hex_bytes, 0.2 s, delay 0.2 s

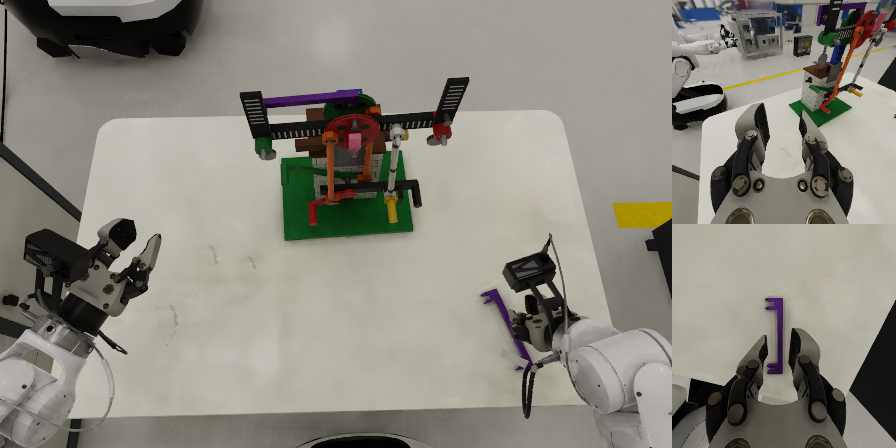R 309 821 188, -16 86 48, 95 0 32, 27. L -269 637 256, 45 4 89, 89 0 -45, 40. Camera 897, 0 92 39, 100 0 0

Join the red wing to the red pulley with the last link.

7E2802846800800800C71800800800800800800AD5
